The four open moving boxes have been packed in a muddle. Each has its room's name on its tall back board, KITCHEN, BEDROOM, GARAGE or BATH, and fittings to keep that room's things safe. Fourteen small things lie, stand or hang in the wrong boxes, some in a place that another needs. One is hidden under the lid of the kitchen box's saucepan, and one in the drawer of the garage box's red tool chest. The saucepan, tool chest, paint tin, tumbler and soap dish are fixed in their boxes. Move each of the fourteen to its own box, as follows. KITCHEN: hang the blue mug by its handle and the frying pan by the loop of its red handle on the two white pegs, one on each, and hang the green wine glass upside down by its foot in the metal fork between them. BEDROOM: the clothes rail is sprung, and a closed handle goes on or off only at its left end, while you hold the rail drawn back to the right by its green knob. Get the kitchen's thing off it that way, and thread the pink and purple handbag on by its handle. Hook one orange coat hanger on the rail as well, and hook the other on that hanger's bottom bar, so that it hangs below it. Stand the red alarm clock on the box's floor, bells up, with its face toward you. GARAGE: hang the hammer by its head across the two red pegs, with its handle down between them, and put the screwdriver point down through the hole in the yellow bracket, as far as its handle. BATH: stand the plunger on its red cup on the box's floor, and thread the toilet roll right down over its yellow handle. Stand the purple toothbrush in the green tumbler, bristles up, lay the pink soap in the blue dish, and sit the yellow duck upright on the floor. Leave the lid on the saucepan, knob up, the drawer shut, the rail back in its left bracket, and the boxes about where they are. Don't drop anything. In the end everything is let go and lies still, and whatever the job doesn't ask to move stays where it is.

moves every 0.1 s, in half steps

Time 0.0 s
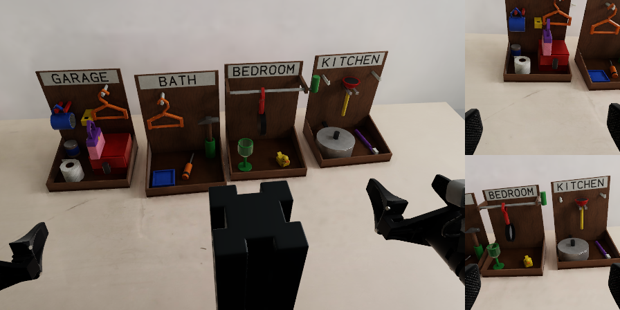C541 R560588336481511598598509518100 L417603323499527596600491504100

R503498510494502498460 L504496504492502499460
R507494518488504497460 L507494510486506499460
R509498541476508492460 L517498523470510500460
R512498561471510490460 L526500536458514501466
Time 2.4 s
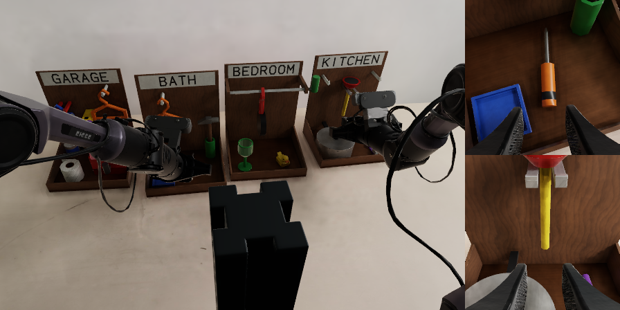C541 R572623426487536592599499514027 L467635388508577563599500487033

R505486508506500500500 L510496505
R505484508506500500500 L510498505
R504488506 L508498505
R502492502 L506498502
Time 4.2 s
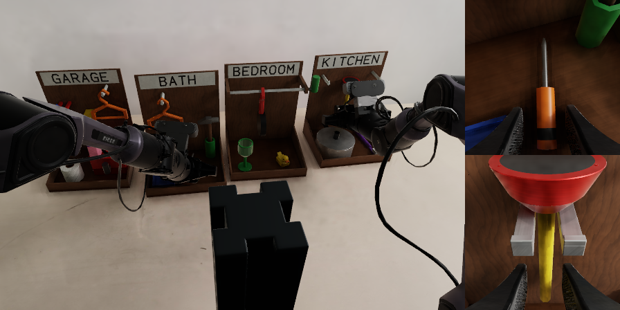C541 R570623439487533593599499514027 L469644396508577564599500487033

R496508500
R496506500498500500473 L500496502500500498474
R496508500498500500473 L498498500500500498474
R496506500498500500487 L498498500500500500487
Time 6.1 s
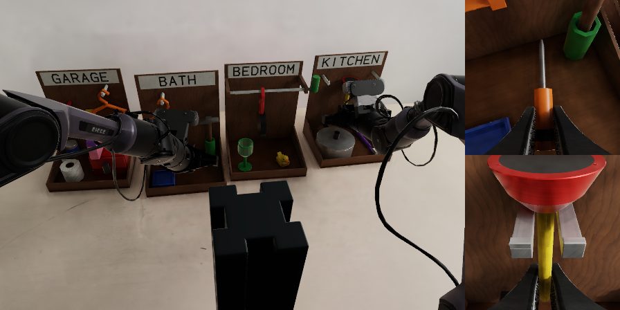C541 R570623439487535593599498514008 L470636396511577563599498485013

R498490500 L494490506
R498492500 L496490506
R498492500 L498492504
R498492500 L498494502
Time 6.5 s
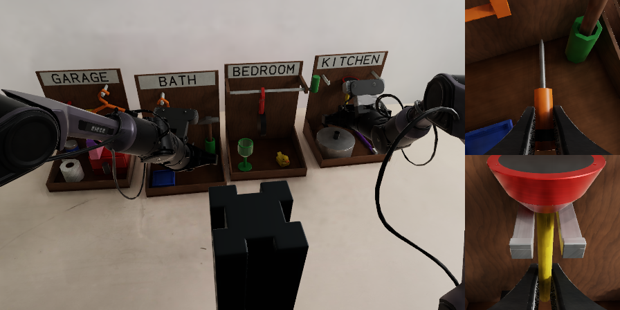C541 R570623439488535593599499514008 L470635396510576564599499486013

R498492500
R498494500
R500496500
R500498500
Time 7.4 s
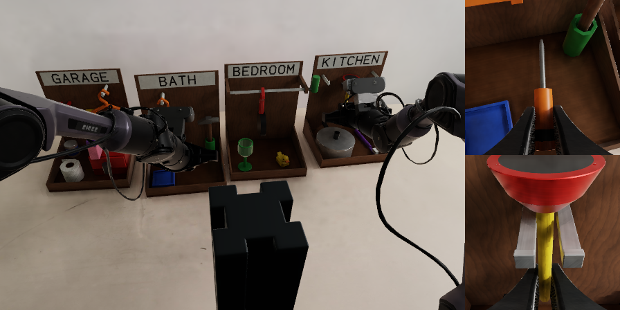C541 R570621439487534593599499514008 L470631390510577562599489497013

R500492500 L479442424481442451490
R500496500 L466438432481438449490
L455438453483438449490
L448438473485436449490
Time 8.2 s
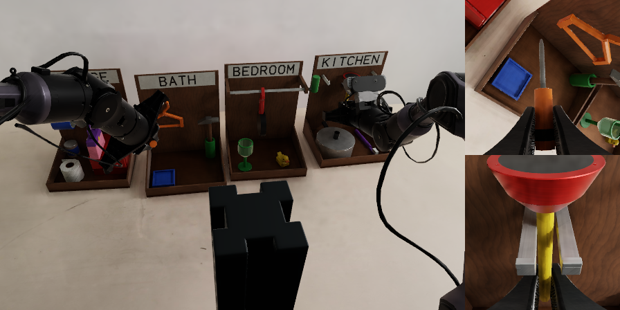C541 R570621439487534593599499514008 L457608381511580559556446562013

L428472505487438451490
L427468509489438449490
L427464515491438449490
L429464517491438447490
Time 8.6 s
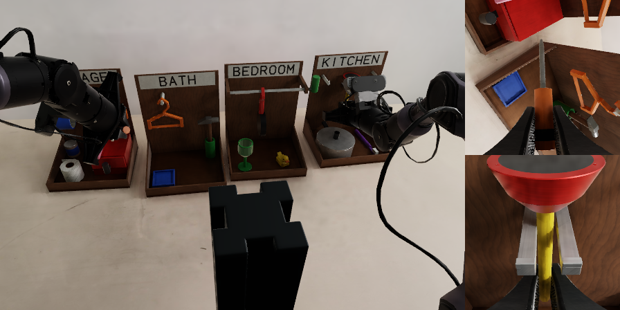C541 R570621439487534593599499514008 L445602383512580559514440579013

L431466520493440447490
L431466520493440447490
L430476526493440447490
L428486529491440445490
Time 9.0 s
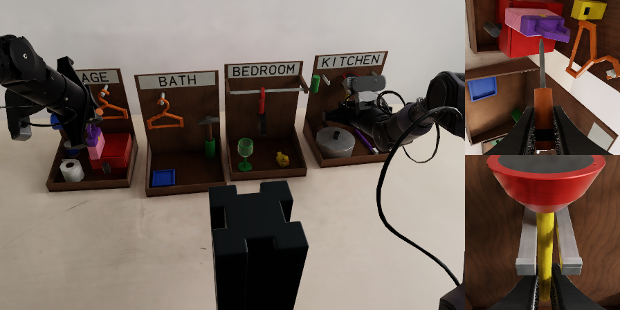C541 R570621439487534593599499514008 L433595388514578561469445578013

L429488538492442441490
L431492546494444439490
L440498558494448437490
L447502571494452435490
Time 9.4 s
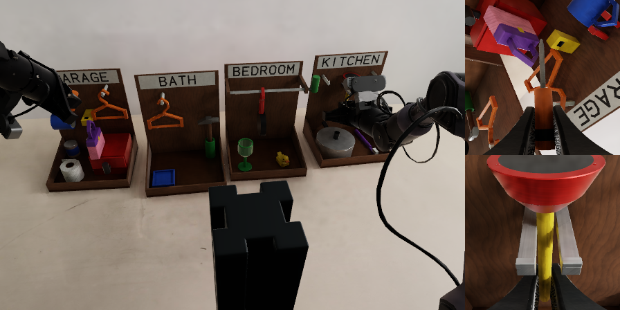C541 R570621439487534593599499514008 L422591397519574565431464562013

L463512584492456433490
L474522593492462431490
L487516577496472444490
L494508558499482456490
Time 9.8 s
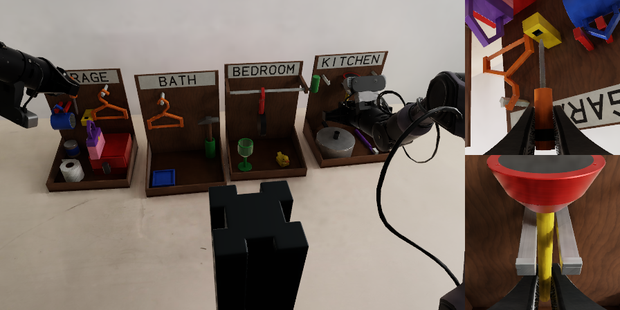C541 R570621439487534593599499514008 L417590411529567568412491546013

L498504532500490474490
L501506516499496486490
L502512506496498494490
L500514504
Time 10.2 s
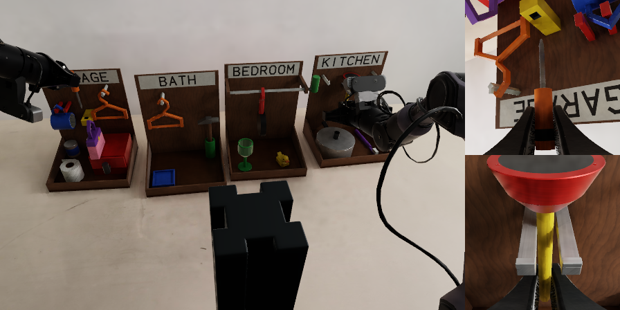C541 R570621439487534593599499514008 L417589414532564570410497544013

L500516502
L500518502
L498516502
L500510500
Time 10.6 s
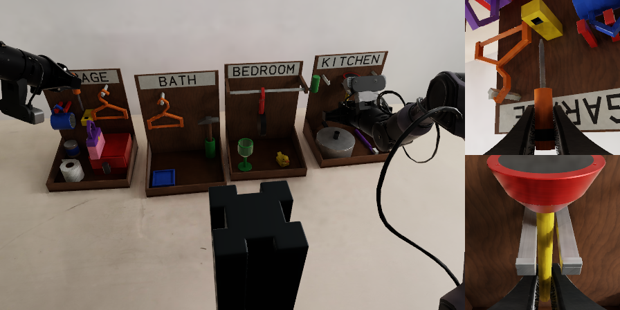C541 R570621439487534593599499514008 L417591414533564569410499543013

L500504500
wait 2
L500516500
L502530498498500504490
L504536498
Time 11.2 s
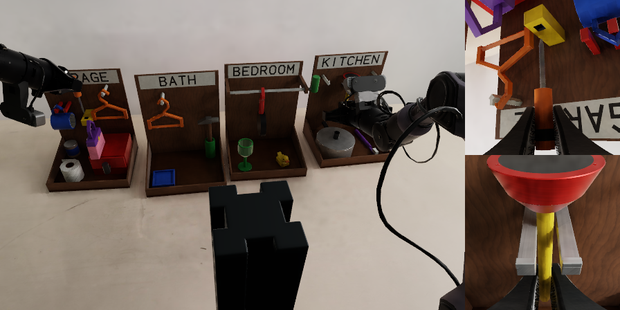C541 R570621439487534593599499514008 L417593413533565568410500543013

L504534500498500504490
L506524502500500502490
L508514505502502498490
L506512504
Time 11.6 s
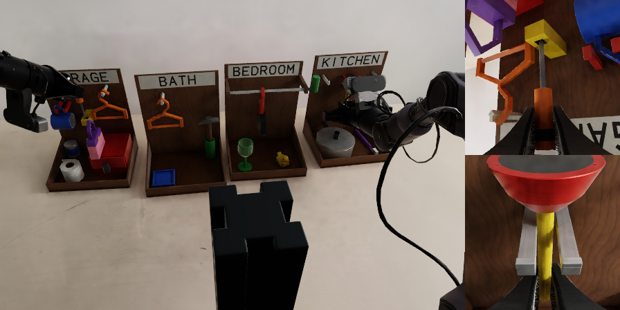C541 R570621439487534593599499514008 L417596414533565568410501543013

L504508502
L502506500
L500506500
L500506500
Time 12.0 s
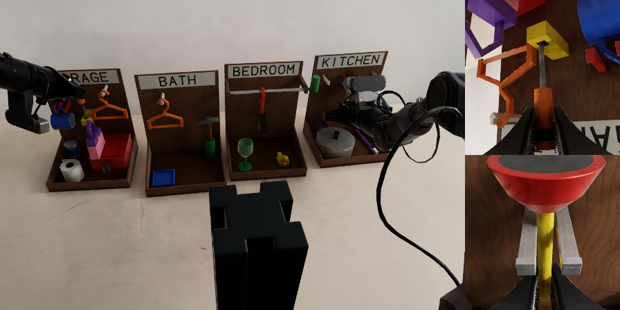C541 R570621439487534593599499514008 L417596414534565568410501544013

hold
hold
hold
hold
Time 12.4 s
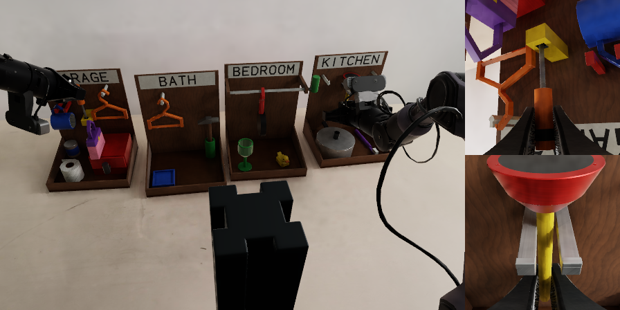C541 R570621439487534593599499514008 L417597414533565568410500544013

hold
L502512500
L502524500
L502530502
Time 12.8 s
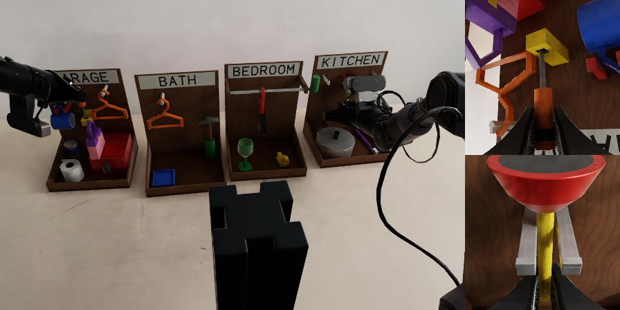C541 R570621439487534593599499514008 L417599414533565568410500544013

L500530502
L500526502
L500520502
L500518502
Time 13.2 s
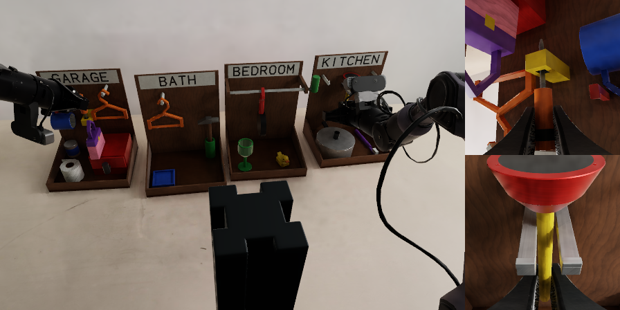C541 R570621439487534593599499514008 L417603414533565568410500544013

L500518500
L502518500
L502516500
L502510502
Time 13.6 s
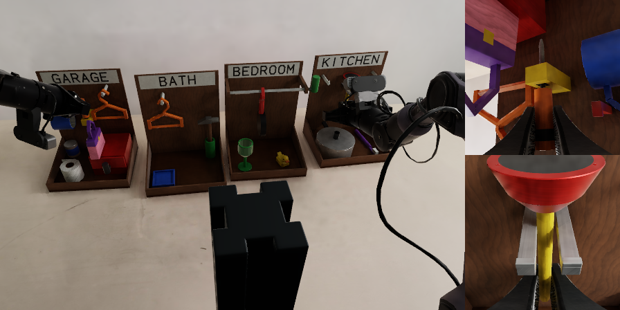C541 R570621439487534593599499514008 L417606414533565568410500544013

L500504502
hold
hold
hold
R505504490 L500500500500500500516
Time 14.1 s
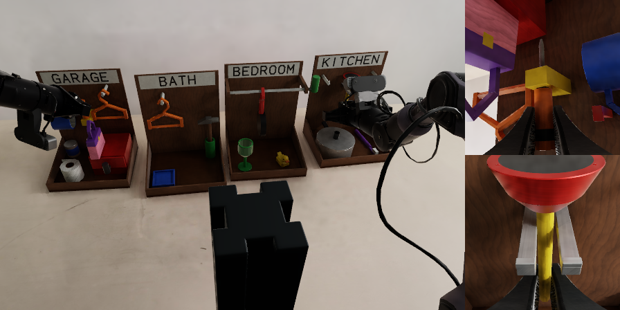C541 R570621439487534593599499514008 L417606414533565568410500544015

R509510481 L500498500500500500516
R510510463 L500498500500500500512
R511510449
R511502429502498494493 L491484489
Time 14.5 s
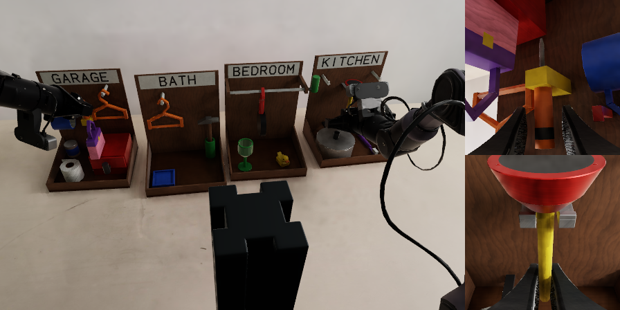C541 R571623432487536592599498515008 L417606414533565568410500544028

R511494417503494486493 L483470479
R492488409504482470493 L478460465
R476482408505472458493 L477452452
R447480416507460448493 L481460453
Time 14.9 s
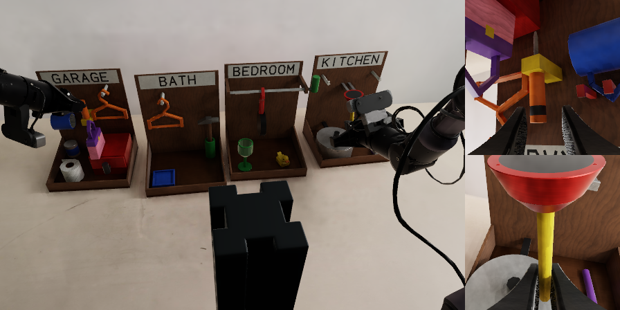C541 R568621418482538591594480527008 L414601410532565569410499543028

R427480425509454446493 L487470459498500500500
R416482435513450447493 L494482472
R412484440515448449493 L499490482
R413486442519448451493 L501494488
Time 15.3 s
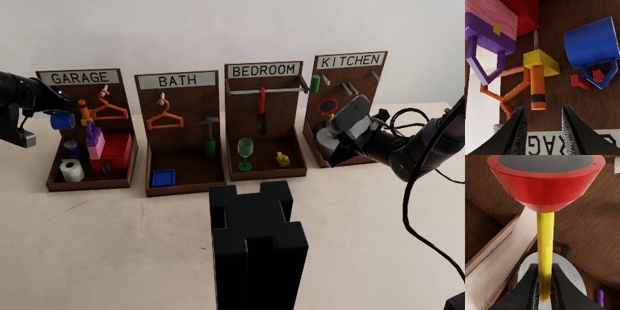C541 R555617407469540586571450550008 L413599407532565569409499542028

R413488444521448451493 L501494490
R413486446525450454493 L501494490
R415484450527450456493 L501494490
R415480454531448458493 L501496492
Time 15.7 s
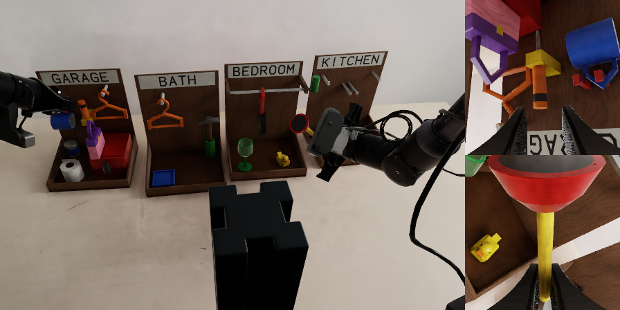C541 R541615400455540580536427558008 L413598406532565569410499543028

R417478457533448460493 L500498496
R415480454535448460493
R417484451534448462493
R419488451534448464493
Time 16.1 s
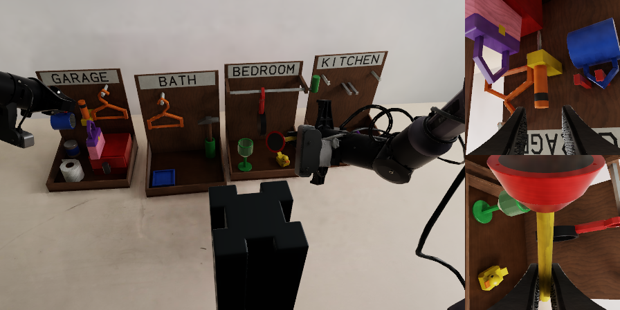C541 R527612393441538571498412547008 L413598406532565568410500543028

R419490449534448466493
R419488449538448468493
R417484453540448468493
R419480455544450473493
